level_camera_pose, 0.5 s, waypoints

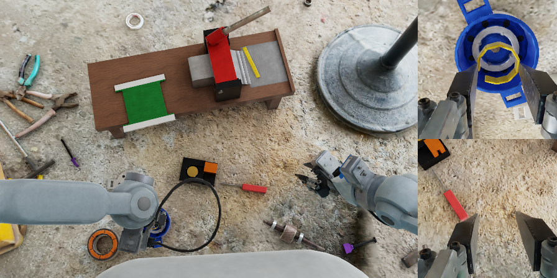R 233 1010 229, -43 82 38, 66 0 75, 35. L -148 1100 113, 0 100 0, -98 0 20, 36. Camera 1197, 0 96 29, 100 0 0
R558753307457582538566500575035 L463775278500600500402500520036

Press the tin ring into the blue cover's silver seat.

R558753307457582538566500575036 L463780279500600500401500515025
